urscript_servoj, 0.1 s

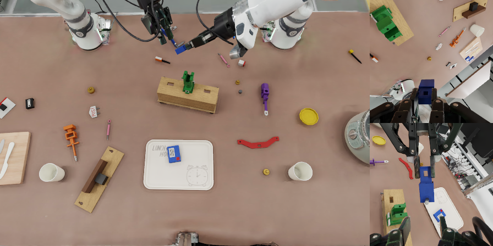R joints 23 -31 34 -146 -22 165 8, 317 -61 398, 65 39 -66, 76 -43 49, 44. L joints -16 -15 -29 -127 -65 134 -53, 354 22 416, -2 -77 -64, 75 -43 49, 20. Camera 852 20 1050, -33 -2 -94, -1 100 -2
servoj([0.3950, -0.5421, 0.5961, -2.5522, -0.3787, 2.8712, 0.1453]) # right
rq_move(123) # right
servoj([-0.2747, -0.2568, -0.4981, -2.2100, -1.1296, 2.3461, -0.9241]) # left
rq_move(196) # left

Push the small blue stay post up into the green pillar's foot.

rq_move(121) # right
servoj([-0.2774, -0.2640, -0.4950, -2.2214, -1.1348, 2.3479, -0.9189]) # left
rq_move(254) # left
